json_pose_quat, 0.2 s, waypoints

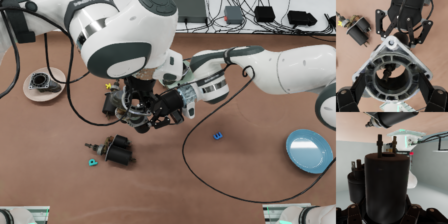R 344 79 226, -50 87 0, -87 -50 0, 62. L 342 66 367, 5 18 -98, -74 -65 -16, 80. Camera -2 -4 951, 46 -3 -89, -1 -100 3
{"right": {"position": [0.344, 0.079, 0.226], "rotation": [0.354, -0.613, 0.353, 0.613], "gripper": 0.062}, "left": {"position": [0.342, 0.066, 0.367], "rotation": [0.094, -0.908, 0.409, 0.013], "gripper": 0.080}}

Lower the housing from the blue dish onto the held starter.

{"right": {"position": [0.344, 0.080, 0.226], "rotation": [0.352, -0.611, 0.355, 0.614], "gripper": 0.022}, "left": {"rotation": [0.095, -0.908, 0.408, 0.009], "gripper": 0.066}}
